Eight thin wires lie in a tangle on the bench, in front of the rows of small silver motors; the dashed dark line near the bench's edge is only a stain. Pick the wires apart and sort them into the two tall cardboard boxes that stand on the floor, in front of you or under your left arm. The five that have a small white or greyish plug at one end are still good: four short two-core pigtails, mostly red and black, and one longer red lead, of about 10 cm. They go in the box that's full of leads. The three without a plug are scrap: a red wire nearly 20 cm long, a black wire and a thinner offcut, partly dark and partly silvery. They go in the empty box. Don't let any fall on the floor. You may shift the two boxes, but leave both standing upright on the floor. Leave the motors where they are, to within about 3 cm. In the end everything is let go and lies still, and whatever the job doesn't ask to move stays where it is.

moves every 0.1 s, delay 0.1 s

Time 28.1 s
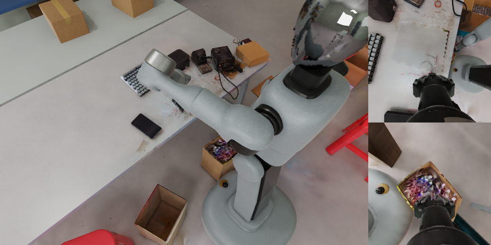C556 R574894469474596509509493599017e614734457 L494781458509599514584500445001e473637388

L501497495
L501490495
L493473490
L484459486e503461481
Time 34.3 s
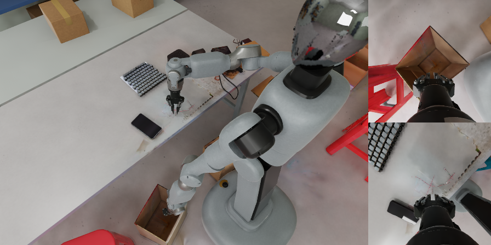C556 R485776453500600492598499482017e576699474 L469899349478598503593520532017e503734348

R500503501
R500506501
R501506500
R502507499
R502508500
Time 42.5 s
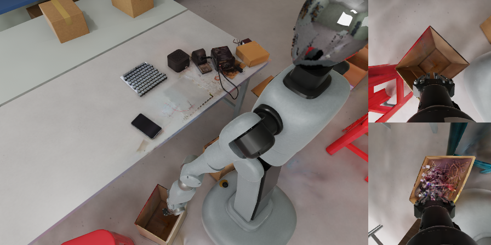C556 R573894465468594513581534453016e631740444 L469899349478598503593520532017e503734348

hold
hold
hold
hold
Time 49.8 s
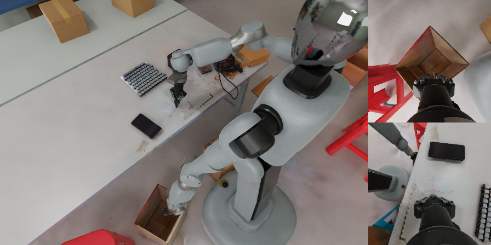C556 R485779466488598483416499554000e578678486 L469899349478598503593520532017e503734348

R501503498
R501496499
R501490499
R502481501
R502473504
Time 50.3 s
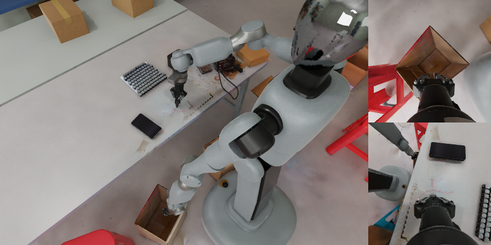C556 R486776466489598483416500554000e579676487 L469899349478598503593520532017e503734348

R506471508
R510471511
R507482508
R501492502
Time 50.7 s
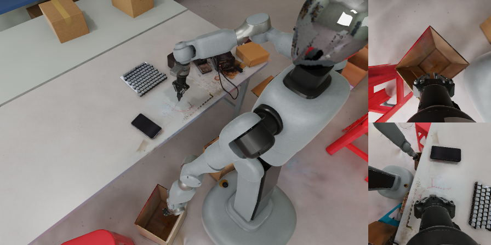C556 R490767469488598484416499555000e583671490 L469899349478598503593520532017e503734348

R499499498
hold
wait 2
R505497501500499500500 L501498501500501498500
R511496504500497500500 L501495502501503497500
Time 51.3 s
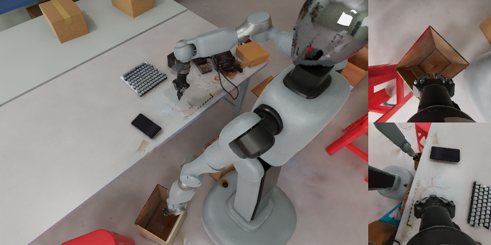C556 R490766469488598483416499554000e586669492 L470899349480598503593518531017e500733349

R528491512500493502500 L501483505502507492500
R542487518500490503500 L504474506503511487500
R554484523499490504500 L506459511505515484500
R558483522498491505500 L513450512507519483500
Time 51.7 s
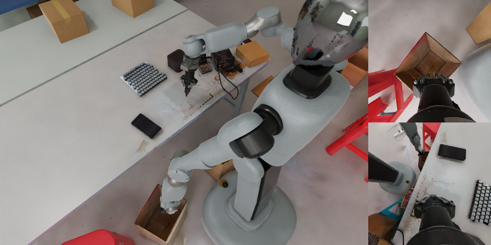C556 R505762475487597480410496543000e601666498 L470888353496599510599502516017e487722351

R562484521498495506500 L516443513508520485500
R562484519497498507500 L517441513509520487500e459447494
R562484515496502507500 L520440515510519488500e465448489
R562484513496506508500 L517440519511516489500
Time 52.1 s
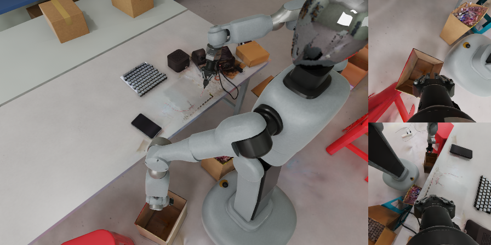C556 R531756483479595476409490541000e632663501 L475864359520596521597484484017e470701352

R563485506495511508500 L518440522511517491500
R565486502494516507500 L516440520510518492500
R565491493493522506500e591503460 L517440520511518493500
R563494488492526505500e587500449 L516441522512518494500e486455480
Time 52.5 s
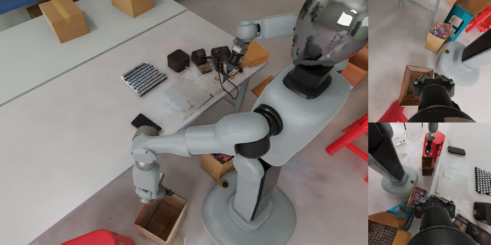C556 R556750485463590476423485562000e667661490 L481840369537588528586477455017e461682350

R561505477487532502500 L516442522512518495500e489457472
R558513473484537500500 L514441527514517496500
R549533470481536496500 L515441532515519497500
R538548469478533494500 L514442528514520499500
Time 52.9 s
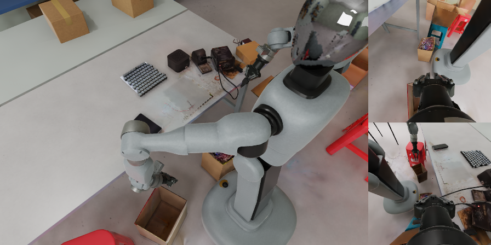C556 R577755476450584479464501593000e691659473 L487816378551581531569484429017e457665343

R527560475481525493500 L513444531513521500500e500468472
R520565483486520493500 L511444534513521501500e501473467
R512567489491515495500 L507446541514521502500
R509569492494511497500 L507447544513522503500
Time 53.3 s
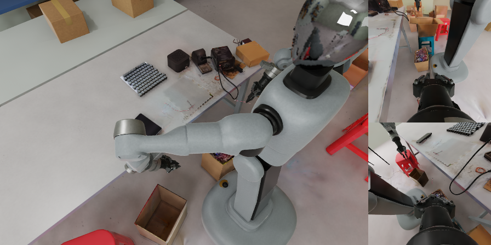C556 R584780468448582477495524597000e690661474 L491794391559576527542500409017e457653337

R506570496497507498500 L504451545511524506500e502479500
R506571498499505498500e474538517 L502453547511525508500e502483502
R504570501501504498500e476544511 L498457553511525511500
R502570502503503499500 L496463554509526513500
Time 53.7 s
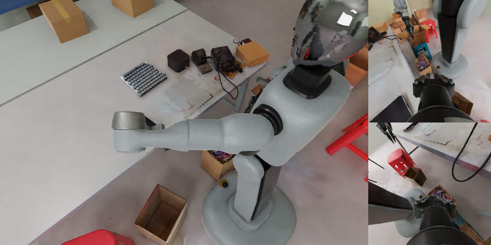C556 R585807468447583480504526597000e679674482 L491776409558580517507517402017e458644342

R501569503504501499500 L494471559507527515500
R502570504505499498500 L490480560506526517500e505492545
R501570504507497498500 L487491562505524519500e508501548
R500570504508496498500e471551490 L487501563504522520500
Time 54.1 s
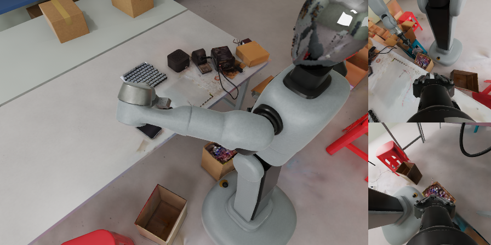C556 R583834469448584486503518598000e666693484 L488767433541591505465521409017e462638362

R500569503509494497500e471551484 L487511561502520522500
R498569503510493497500 L483516560501518522500
R496568503512490496500 L485519552501516520500e521518551
R497568502514487495500 L485518547501513518500e519523540
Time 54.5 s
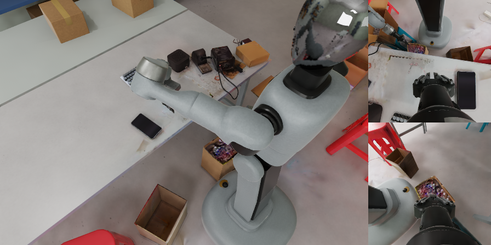C556 R581862470453588492491504600000e652712477 L482773457510599500435507424017e469640384

R498565502517484493500 L492512531501508511500
R499563501519481491500e454544460 L496506519501504506500
R500552500518481490500e458537460 L495503507501501503500
R501543501517484490500 L498502502
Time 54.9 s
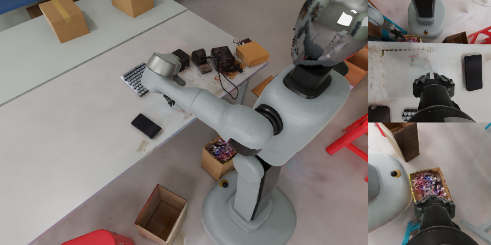C556 R579886469463593503465483592000e634728466 L480776466499600501429500430017e474645393

R502526502511488493500 Le496508496
R502513502506493496500 Le495509495
R504506505504497497517 L501501499
R502503501502499499517
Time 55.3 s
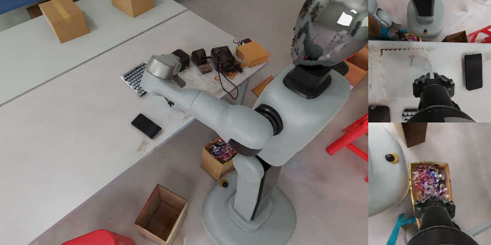C556 R580893469470595510453476585003e625734457 L480777466499600501429500430017e473647392

R501501499500500500514
hold
hold
hold
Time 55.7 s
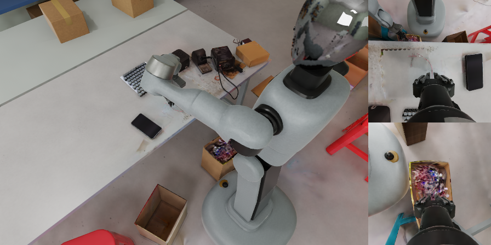C556 R580893469470595510453476585016e624735457 L480777466499600501429500430017e473647392

hold
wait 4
L500503499
L500506498
L501505498
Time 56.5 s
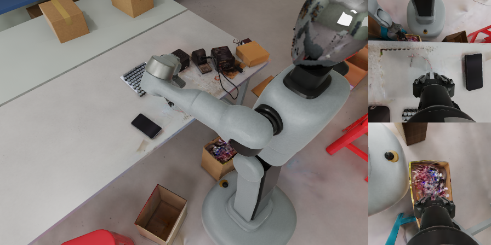C556 R580893469470595510453476585016e625735457 L480778466499600501429500430017e473648392

L500505499
L499507499
L499506499e497510497
L499504500e497510497
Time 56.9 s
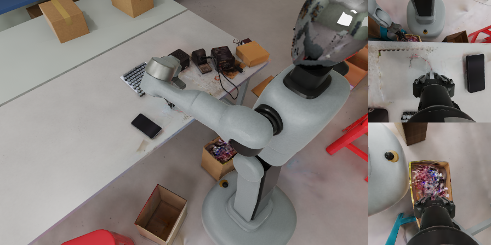C556 R580893469470595510453476585016e625735457 L480780465499600501429500430017e472649392

L500502501
L500504501
L500505500
L500500500
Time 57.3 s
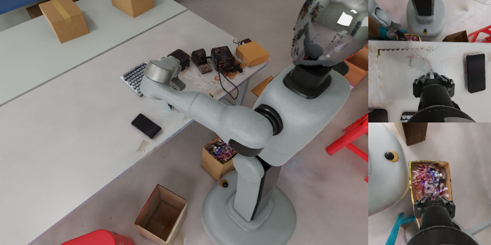C556 R580893469470595510453476585016e625735457 L480780466499600501429500430017e472651391

L500500500
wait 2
L500503500
L500505500
L500505499500500500483
L500504499500500500483
L502504498500500500491
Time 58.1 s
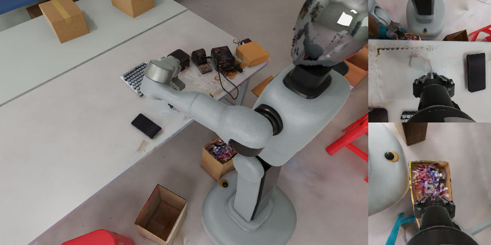C556 R580893469470595510453476585016e625735457 L479781466499600502429500430000e472651391

L501503499
L501503499
L501503499
L501497499
L501490499
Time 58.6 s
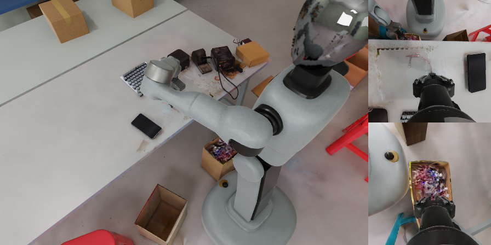C556 R580893469470595510453476585016e625735457 L480781466499600502429500430000e472651390

L499481497
L495474498e493489487
L491472495e491489482
L489473491
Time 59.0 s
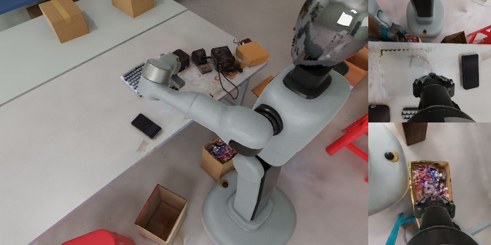C556 R580893469470595510453476585016e625735457 L478772464499600501429500430000e470647387

L492482494
L498493500
L503499501
hold
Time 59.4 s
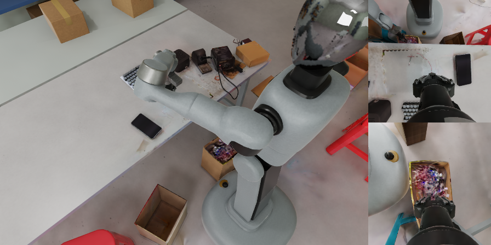C556 R580893469470595510453476585016e625735457 L476768462499600501429500430000e468645383

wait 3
R499497499499498500500 L497497496500498499500
R498493498499497500500 L493495491499497499500
R493481498498493500500 L480489476498492500500
R489471495497490501500 L473485463497488499500
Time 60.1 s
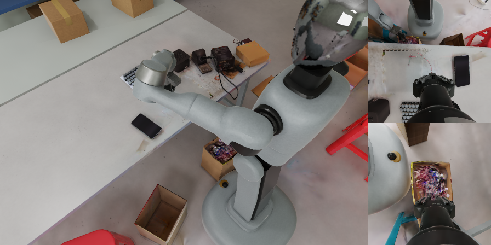C556 R580891468470595507449478583016e627731462 L473766458500600500433500426000e466643378

R485458493497487501500 L466482451497485498500
R484451488498485500500 L466482447497483498500
R480442485499484500500 L467483444497481497500e486498445
R479438483500483500500 L469484444496480497500e489503445
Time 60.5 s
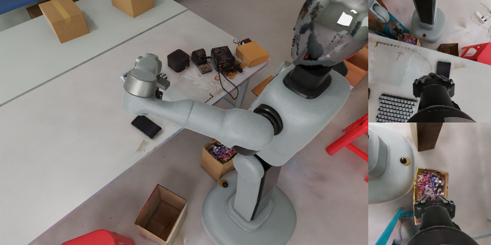C556 R576872465471596499433480571016e632718477 L459758436504600495453498412000e461639361

R478435482501483501500e514462530 L472487443496478497500
R478434481501484501500e513464525 L475488443496477497500
R476434481500486501500 L479494438495476496500
R474433483501485501500 L484498436494475495500
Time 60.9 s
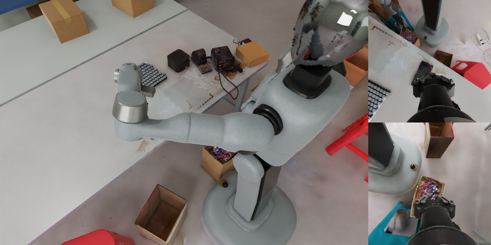C556 R569847459472596494418480554016e635703489 L448754412511599491485493401000e459640340

R475434485500486501500 L492506435493477494500
R475435485499486500500 L497512435493478494500
R474436489498486499500 L505522437494481494500
R472435490498486499500e495469512 L510528440494484495500
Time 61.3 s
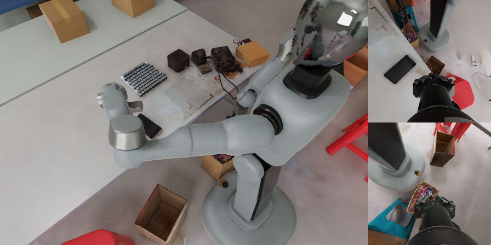C556 R560822453476596487409482537016e633689497 L445758386523597488516484403000e460644323

R471435493498485499500e494471510 L516538446495487495500
R470435492497485499500 L518545451496488495500
R466436497499484500500 L518551457496490496500
R465437498499483500500 L516555463497491498500
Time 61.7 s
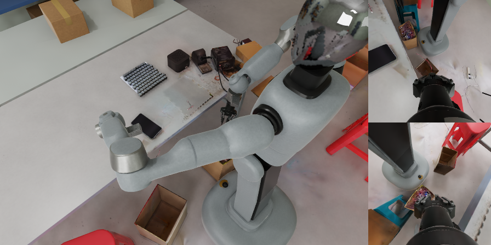C556 R550797450483596479402487516016e628676500 L452776367531594487531477408000e462650313

R462440502500480499500 L514559470498492500500
R459442507502479500500 L513562473499493501500
R451452517505478501500e460478498 L511564478499495502500
R447460523507477500500e454484494 L509565480499495503500
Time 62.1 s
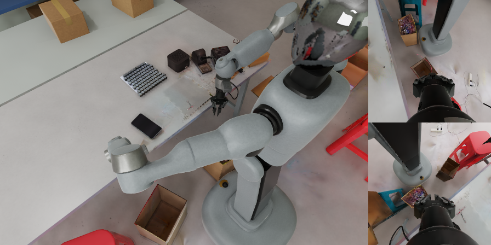C556 R536775452493597476402489485016e613665501 L457801358531595490541477411000e461658316

R442481530510479500500 L508566483500494503500e497533517
R439497536513481501500 L507566484501494504500e499538515
R449511535513485499500 L505566487501493506500
R456515533512488499500 L504566490501493506500
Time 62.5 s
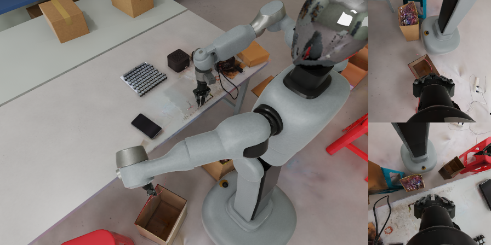C556 R514771464498599490410494456016e595662497 L461828353526596495550482415000e460672324

R472513523508493499500e474512487 L502566490500493507500
R485509513505497499500e488513493 L500567489500491508500
R494504503 L500567492501490509500e519555510
R497501499 L499567490500490510500e526558507
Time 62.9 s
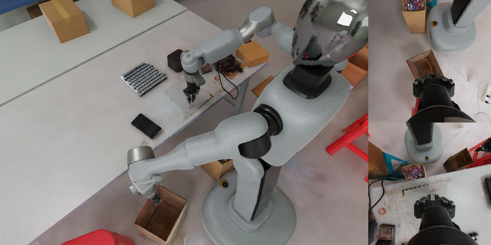C556 R506775471500600498413499450016e585665492 L463855352516599500561490422000e465692333

L501567492500489511500
L501566494501489513500
L503563493501490515500
L503560491501491516500
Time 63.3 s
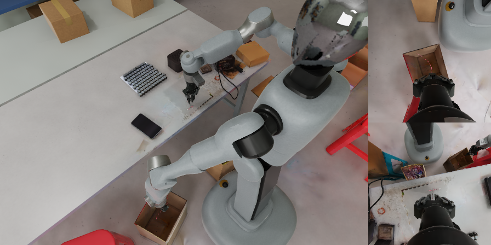C556 R506775471500600498413499450016e585665492 L465882351499600503574503432000e480716337

L502546493503494516500
L499534492503496517500
L495518490501498512500
L497509494501500507500
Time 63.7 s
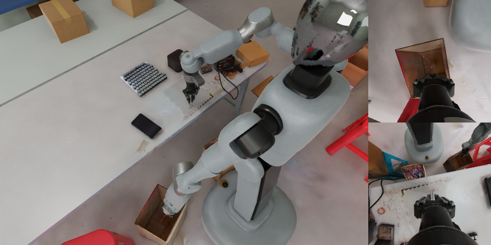C556 R506775471500600499413499450016e585665492 L470898349480598507576520438000e499732340

L490501497501500505517
Re503505501 L496500497500500502517
Re503505501 L499500499500500500514
hold
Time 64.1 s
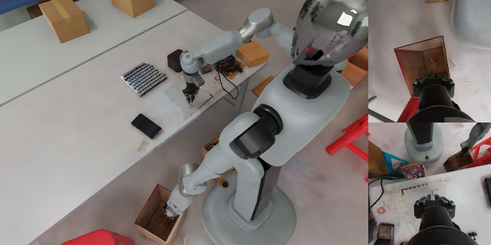C556 R506776470500600499414499450016e585666492 L467898349476597508575524438016e504735340

hold
hold
hold
hold
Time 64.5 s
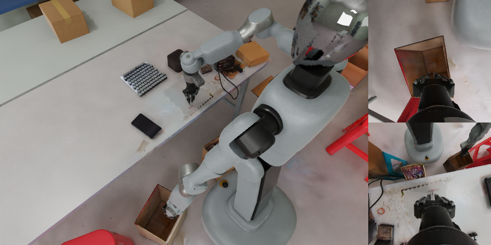C556 R506775471500600498413499450016e585666492 L467898349476597508575524438017e504735340

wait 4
R500503499
R500506499
R499505499
R499505498
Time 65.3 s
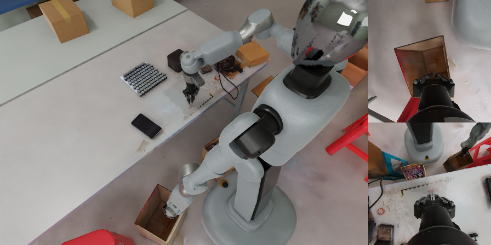C556 R506777471500600499413500450016e585667492 L467898349476597508575524438017e504735340

R499506498
R500506499
R500504499
R499504499
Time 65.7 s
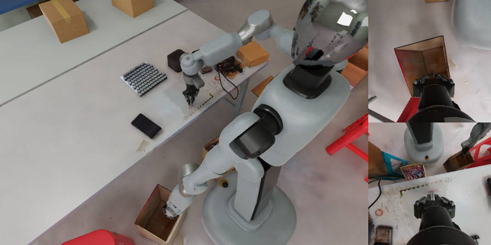C556 R506778470500600499413500450016e585668492 L467898349476597508575524438017e504735340

R499505499
R500505500e502508500
R500500500
R500500500
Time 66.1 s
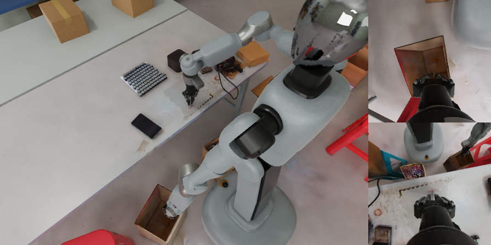C556 R506779470500600499414499450016e585669492 L467898349476597508575524438017e504735340

hold
hold
R500503499
R500505499
R500505499500500500489
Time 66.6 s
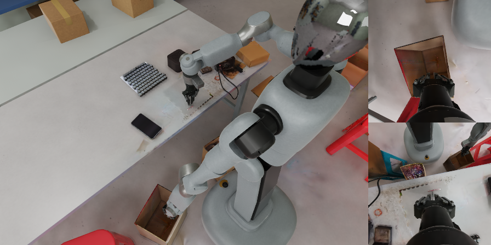C556 R505779471500600499413499450016e585670492 L467898349476597508575524438017e504735340

R501504499500500500489
R501504498500500500493
R501503498
R501503498
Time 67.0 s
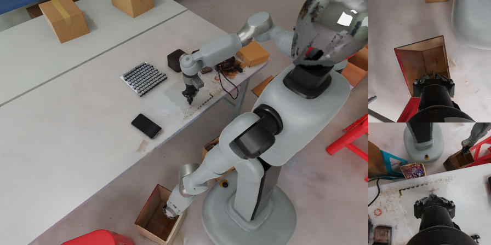C556 R505779471500600499413499450002e585670492 L467898349476597508575524438017e504735340

R501503498
R501503498
R501497498
R501490498
R508475506
R513462515
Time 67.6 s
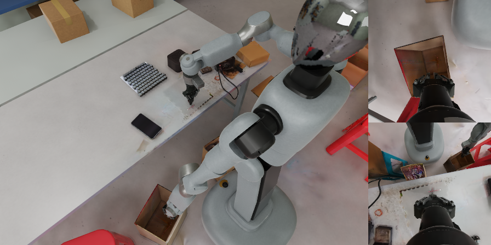C556 R507776471501600498414500450002e586668493 L467898349476597508575524438017e504735340

R508474512
R501490503
R500499498
hold
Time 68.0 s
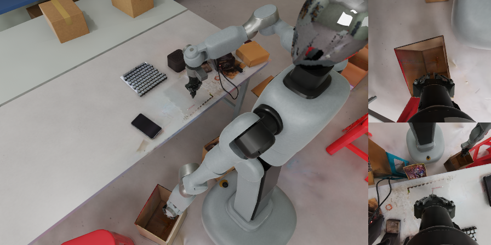C556 R509769474500600499413499450002e590664495 L467898349476597508575524438017e504735340

hold
hold
R505498496 L499498498500499500533
R509496493501501499500 L498496497500499499533
R524492484501505499500 L494488494501498496524
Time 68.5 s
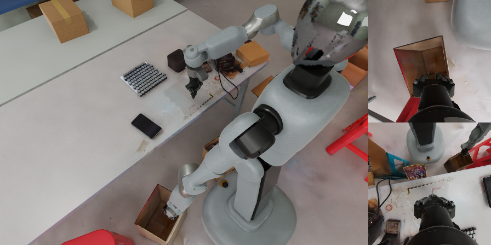C556 R511769473501600499413500450002e592663496 L468898347477597507575523438043e500733338

R536488476501508499500 L492481493502497495507
R548489468501510498500e522484509 L494471492503496493500
R552493464501511499500e521484508 L504467496504495491500
R554507467500512498500 L509461502505494491500
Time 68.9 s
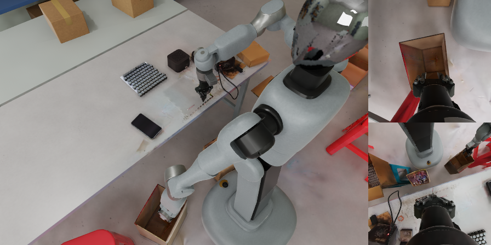C556 R528765461502600501406503465002e599661499 L463887343484598509581518444049e486721331

R555520469498513497500 L514458505506494491500
R549537476497514497500 L517457510507495492500
R542548482497513497500 L518458512507495492500
R534557491498511498500 L516471511505497494500e490475478
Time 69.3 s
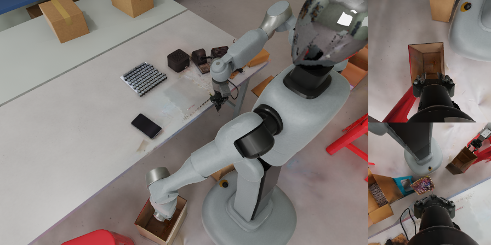C556 R546777452505600498401505484002e608666500 L468870344494599516587513452049e475706322

R528561496498510500500 L510483509503498497500e497487485
R525563501499510501500 L506493505
R523564503500509501500 L503498501
R520564505501508502500
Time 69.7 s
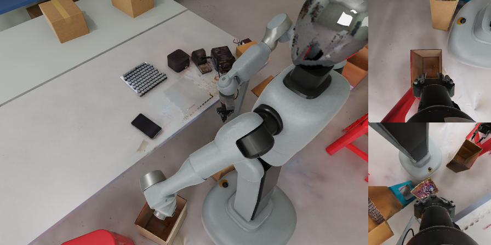C556 R555802451502600496400502497002e614681499 L470866346497598519588512454049e472701317

R519565507501509503500e521543488
R519565508502509503500e523544485
R519565508502509503500
R516564510502509504500
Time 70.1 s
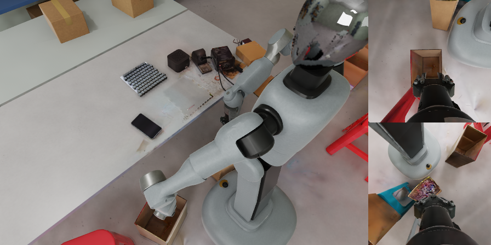C556 R561828454496600498400496508002e621697493 L470866346497598519588512453049e472701317

R515565513503509505500
R515565513502508505500
R517565512502508505500
R517564515502509505500e516539469
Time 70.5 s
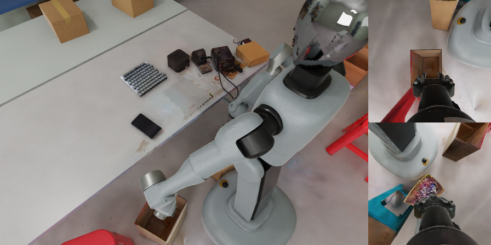C556 R565853459487599502403487519002e626711484 L470866346497598519588512454049e472701317

R518564514500509505500e514539465
R517561515499509506500
R517557517499509506500
R516550516500509506500
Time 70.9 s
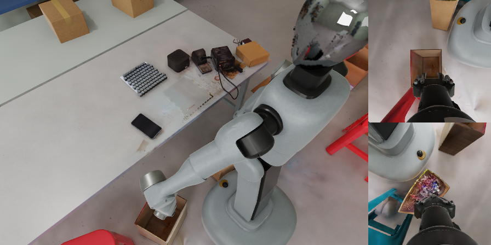C556 R570877463477597502407478530002e628725471 L470866346497598519588512454049e472701317

R515544516501509506500
R514536512501508504500
R513529511502507503500
R509518508502505502500
